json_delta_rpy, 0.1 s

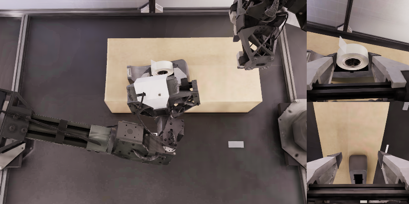R 139 -186 279, 0 2 -100, -100 -6 -1, 60. L 116 -22 229, 93 0 -37, 8 -97 22, 51. Camera -135 -5 815, 28 1 -96, -1 -100 -1

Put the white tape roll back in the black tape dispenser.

{"right": {"position": {"x": 0.2, "y": -0.4, "z": -0.1}, "rotation": {"roll": 0.0, "pitch": -0.1, "yaw": -0.1}, "grip": 1.00}, "left": {"position": {"x": 3.9, "y": -0.6, "z": -4.6}, "grip": 0.66}}
